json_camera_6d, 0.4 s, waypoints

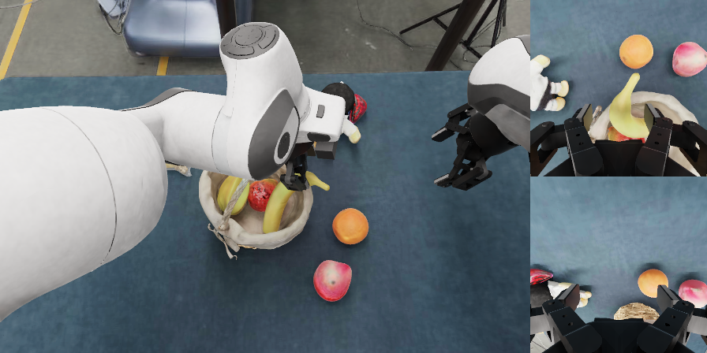R 320 -31 725, -33 35 88, -13 91 -40, 85. L 75 -17 726, 28 42 86, -23 90 -37, 59. Camera 857, -1 -41 -91
{"right": {"position": [0.320, -0.031, 0.725], "rotation": [0.936, 0.244, 0.254, -0.127, 0.906, -0.404], "gripper": 0.085}, "left": {"position": [0.075, -0.017, 0.726], "rotation": [0.931, 0.092, -0.352, -0.227, 0.902, -0.367], "gripper": 0.059}}

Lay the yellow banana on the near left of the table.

{"right": {"position": [0.320, -0.031, 0.725], "rotation": [0.936, 0.244, 0.253, -0.127, 0.906, -0.404], "gripper": 0.085}, "left": {"position": [0.072, 0.005, 0.770], "rotation": [0.890, 0.082, -0.448, -0.254, 0.906, -0.338], "gripper": 0.060}}
